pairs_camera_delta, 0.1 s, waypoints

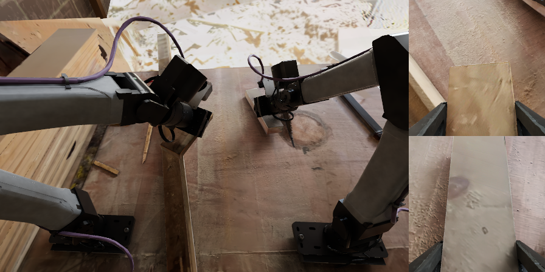R 219 -105 712, -10 0 99, 98 -18 10, 55. L -23 -47 536, 32 2 95, 86 40 -30, 58. Camera 562, -2 -59 -81

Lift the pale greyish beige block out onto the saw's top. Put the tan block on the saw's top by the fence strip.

R: position x=-4 y=-22 z=+1 rotation rx=+5.0 ry=+0.9 rz=+2.2 grip=-41 | L: position x=+63 y=+11 z=+14 rotation rx=+4.5 ry=-1.3 rz=-7.5 grip=-41
